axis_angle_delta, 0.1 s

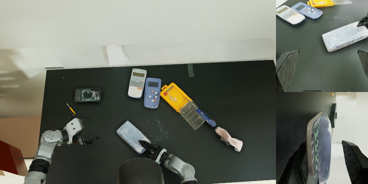R 225 -14 42, 56 79 -24, 19 16 97, 40. L 271 181 151, 36 -81 -47, -91 -42 2, 81. Camera 12 22 1060, 41 -3 -91, -3 -100 2

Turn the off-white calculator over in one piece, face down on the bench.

right gripper: 4.1
left position: 0.0 0.0 0.0; rotation: 0.14 0.55 -0.82 0.1; gripper: 8.2
